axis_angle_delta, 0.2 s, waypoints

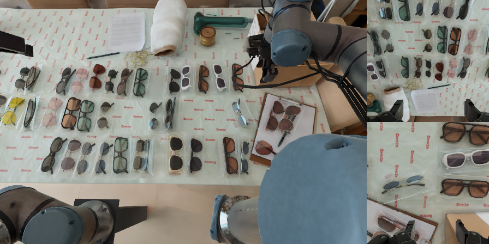R 516 -302 185, 3 -11 -99, 100 3 3, 62. L 369 353 445, 51 -3 -86, 3 100 -2, 88. Camera 73 -30 754, 39 2 -92, 2 -100 -2

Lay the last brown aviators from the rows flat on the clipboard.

right position: 9.1 8.0 1.1; rotation: -0.08 -0.03 1.00 15.6; gripper: 6.2
